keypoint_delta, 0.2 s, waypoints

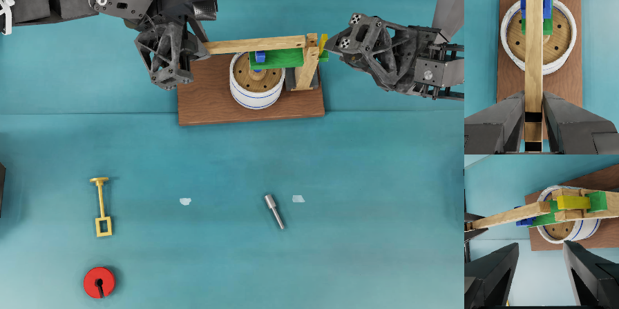R 147 625 322, -60 63 48, 69 72 -7, 31. L -40 677 350, 58 82 5, 9 0 -100, 11. Camera 837, 0 96 27, 100 0 0

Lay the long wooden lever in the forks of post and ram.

R500500500497497500503503500 L500506499499500511501500489
